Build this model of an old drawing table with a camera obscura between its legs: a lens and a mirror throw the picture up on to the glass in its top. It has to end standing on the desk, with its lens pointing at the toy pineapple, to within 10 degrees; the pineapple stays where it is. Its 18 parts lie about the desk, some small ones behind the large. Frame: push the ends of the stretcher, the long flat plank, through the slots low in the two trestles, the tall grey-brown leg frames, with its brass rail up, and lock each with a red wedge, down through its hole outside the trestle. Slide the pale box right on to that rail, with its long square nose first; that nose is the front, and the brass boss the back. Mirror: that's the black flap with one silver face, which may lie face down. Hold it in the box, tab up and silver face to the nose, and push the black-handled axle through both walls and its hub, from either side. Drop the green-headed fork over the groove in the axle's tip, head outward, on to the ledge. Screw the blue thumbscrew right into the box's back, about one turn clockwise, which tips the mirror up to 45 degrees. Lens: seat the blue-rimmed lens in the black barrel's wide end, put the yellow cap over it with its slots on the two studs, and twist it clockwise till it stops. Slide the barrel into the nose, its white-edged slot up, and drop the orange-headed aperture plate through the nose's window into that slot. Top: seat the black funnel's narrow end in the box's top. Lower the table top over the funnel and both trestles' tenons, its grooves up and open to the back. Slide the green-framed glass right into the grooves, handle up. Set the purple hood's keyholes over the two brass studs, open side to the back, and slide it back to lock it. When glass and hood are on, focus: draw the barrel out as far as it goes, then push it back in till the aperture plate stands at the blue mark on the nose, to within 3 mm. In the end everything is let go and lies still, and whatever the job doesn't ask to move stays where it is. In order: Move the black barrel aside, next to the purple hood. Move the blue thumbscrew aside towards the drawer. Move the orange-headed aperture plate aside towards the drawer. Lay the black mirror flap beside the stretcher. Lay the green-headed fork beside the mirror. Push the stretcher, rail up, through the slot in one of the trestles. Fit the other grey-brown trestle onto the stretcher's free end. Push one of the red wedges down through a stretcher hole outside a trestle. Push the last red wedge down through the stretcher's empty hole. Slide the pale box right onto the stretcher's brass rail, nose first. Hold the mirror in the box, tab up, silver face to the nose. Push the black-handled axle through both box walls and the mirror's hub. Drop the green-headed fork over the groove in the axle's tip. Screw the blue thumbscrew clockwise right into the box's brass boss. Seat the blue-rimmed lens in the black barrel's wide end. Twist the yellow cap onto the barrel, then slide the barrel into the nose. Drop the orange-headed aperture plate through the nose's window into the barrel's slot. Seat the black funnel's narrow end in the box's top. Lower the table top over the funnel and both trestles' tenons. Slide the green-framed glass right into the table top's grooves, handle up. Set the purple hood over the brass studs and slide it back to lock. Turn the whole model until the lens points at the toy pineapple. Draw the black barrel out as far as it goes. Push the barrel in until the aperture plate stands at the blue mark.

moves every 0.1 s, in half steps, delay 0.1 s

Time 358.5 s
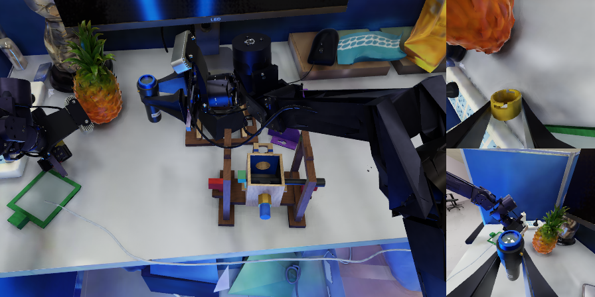C553 R469609361400509503503501600031 L414650366492583556555550433043

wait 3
R499474473500514500490 L498476500
R495448445500530498490 L500452500501498496490
R491436432504534499490 L502448500503492486490
R492446436504532501490 L504454501507486479490
R498474452500530500490 L504472499504486476490
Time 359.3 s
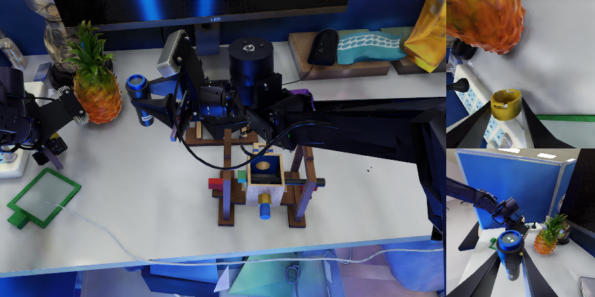C553 R468599348402510519520499598031 L413643366493582556561548437043

R500484451498532500490 L509472498503484472490
R498484442500534502490 L511468497504482470490
R496486450500528502490 L511468499504486474490
R498496452501530504490 L515462498505484470490
R501508449499538504490 L517460496505480466490
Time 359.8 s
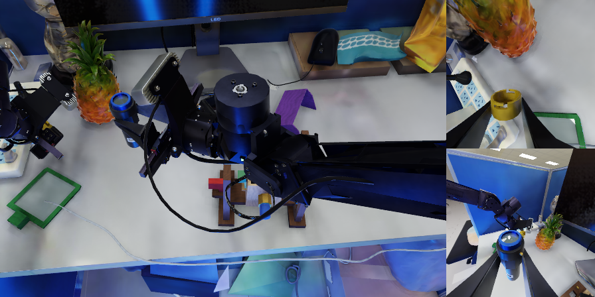C553 R467595335409510541541500591031 L415638365501582557577536447043

R499506465499528504490 L520454493504478462490
R500498492501514504490 L521454491502478459490
R507498512501506502490 L523452489500476459490
R506502508 L526450488500476459490
R503504503 L530448487500478459490
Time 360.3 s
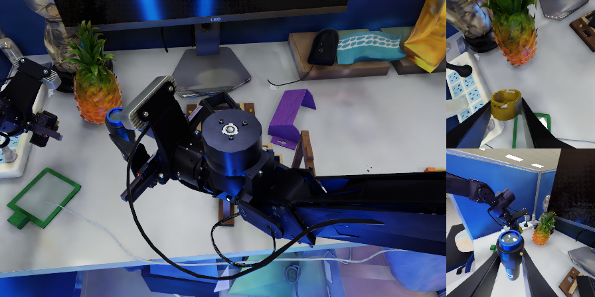C553 R467596330414509551551500586031 L419628363513580559593512464043

R501504502 L531448485498478458490
L531452483496478458490
L532454481494478459490
L534450482494480459490
L536450480492480459490
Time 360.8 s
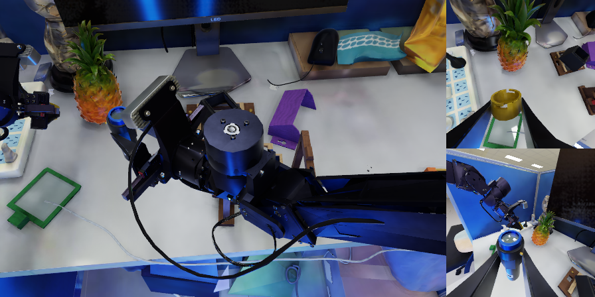C553 R467596330415509551551500586031 L425618359525576560597483482043

R500504500 L538448479492482459490
L540446479492482459490
L542446480492482459490
L543448478490482458490
L543450476488482458490
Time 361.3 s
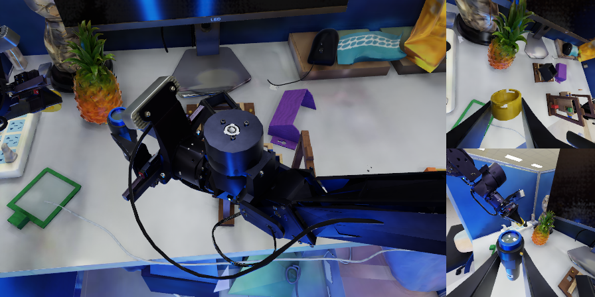C553 R467596330415509551551500586031 L432606355536571560589454500043

L543452476486482459490
L546454474486484459490
L546454474486484459490
L544452474484486459490
L544456474481486460490
